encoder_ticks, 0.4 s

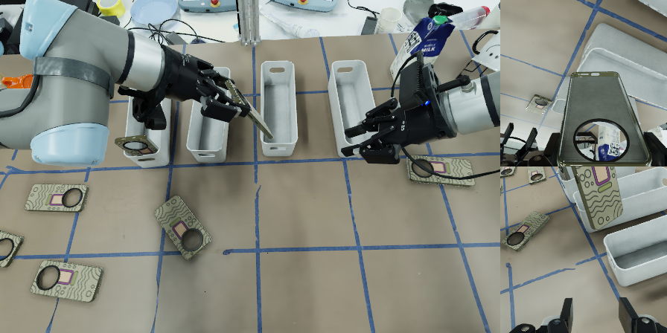R joints 72 -92 119 -111 -45 -90, 491 -194 212, 13 70 -70, 94 -32 -14, 47. L joints -94 -100 -105 -45 47 -127, 567 23 269, 19 -69 -70, 92 38 -12, 78. Camera 224 -14 693, 42 4 -91, -2 -100 -5
2868,1006,3406,781,1532,1029,47,981,906,849,1537,2588,608,78

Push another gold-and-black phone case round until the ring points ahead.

2750,1028,3418,675,1321,1303,0,934,734,1156,1436,2918,173,38
